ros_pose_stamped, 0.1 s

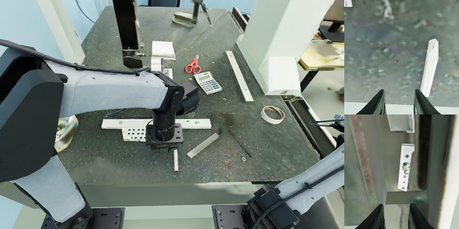R 166 -570 41, -3 2 -100, -3 -100 -2, 25. L 191 13 68, -2 2 -100, 6 -100 -2, 30. Camera -84 5 559, 65 -3 -76, -3 -100 2
right_pose: {position: {x: 0.1661, y: -0.5697, z: 0.0405}, orientation: {x: -1.000, y: 0.016, z: 0.015, w: 0.008}}
right_gripper: {position: 0.0245}
left_pose: {position: {x: 0.1911, y: 0.0133, z: 0.0684}, orientation: {x: -0.999, y: -0.032, z: 0.011, w: 0.009}}
left_gripper: {position: 0.0296}

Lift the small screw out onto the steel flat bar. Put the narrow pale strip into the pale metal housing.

right_pose: {position: {x: 0.1679, y: -0.5814, z: 0.0020}, orientation: {x: -1.000, y: 0.000, z: 0.002, w: 0.003}}
right_gripper: {position: 0.0247}
left_pose: {position: {x: 0.1875, y: -0.0193, z: 0.0500}, orientation: {x: -1.000, y: -0.001, z: 0.007, w: 0.001}}
left_gripper: {position: 0.0303}
